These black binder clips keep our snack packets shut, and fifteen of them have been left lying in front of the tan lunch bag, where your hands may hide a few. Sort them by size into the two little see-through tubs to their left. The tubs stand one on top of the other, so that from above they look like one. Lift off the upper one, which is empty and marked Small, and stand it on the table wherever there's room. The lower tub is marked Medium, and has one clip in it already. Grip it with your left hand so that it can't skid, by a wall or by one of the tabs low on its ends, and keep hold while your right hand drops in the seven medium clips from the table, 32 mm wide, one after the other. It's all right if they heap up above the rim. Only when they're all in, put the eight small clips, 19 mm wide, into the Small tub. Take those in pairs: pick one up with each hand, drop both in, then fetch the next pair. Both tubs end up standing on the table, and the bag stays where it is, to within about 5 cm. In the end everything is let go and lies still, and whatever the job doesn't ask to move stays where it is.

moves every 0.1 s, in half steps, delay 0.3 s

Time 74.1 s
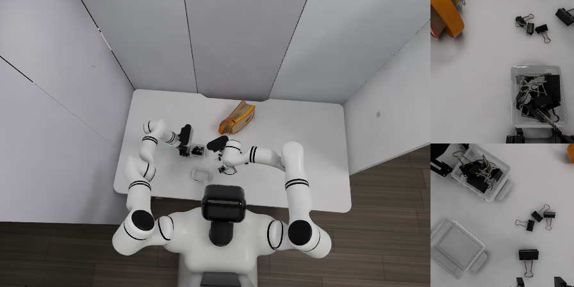C571 R514805318499600502588500547043e564705303 L466818347533594498487503401039e434721299

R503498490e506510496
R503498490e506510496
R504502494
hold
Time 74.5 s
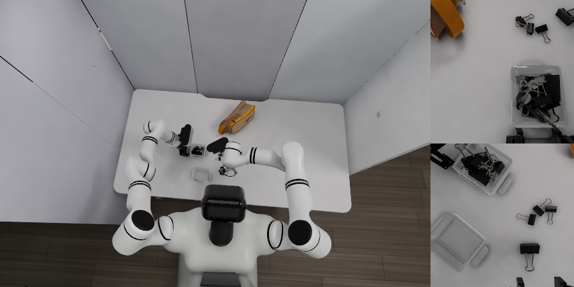C571 R515805316500600501588500548043e564705303 L466818347533594498487503401039e434721299

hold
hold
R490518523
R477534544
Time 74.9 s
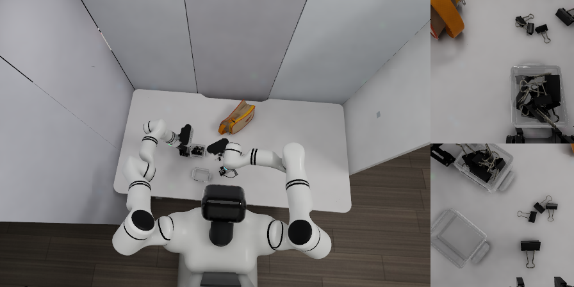C571 R515805315500600501588500548043e564706302 L466818347533594498487503401039e434721299

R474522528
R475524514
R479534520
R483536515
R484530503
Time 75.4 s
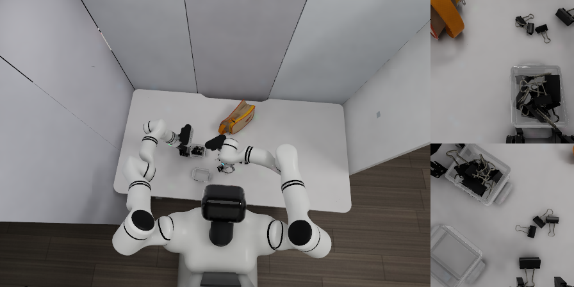C571 R513810321501600501588499547043e559708302 L466818347533594498487503401039e434721299

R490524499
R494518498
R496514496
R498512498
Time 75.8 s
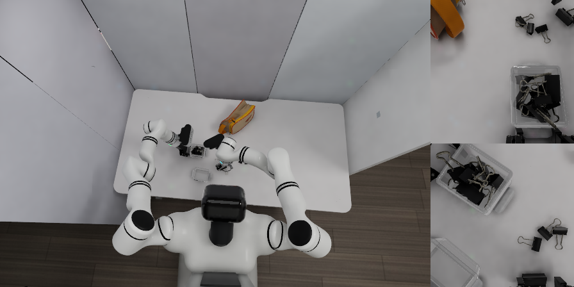C571 R511816324501600501588499547043e553711300 L466818347533594498487503401039e434721299

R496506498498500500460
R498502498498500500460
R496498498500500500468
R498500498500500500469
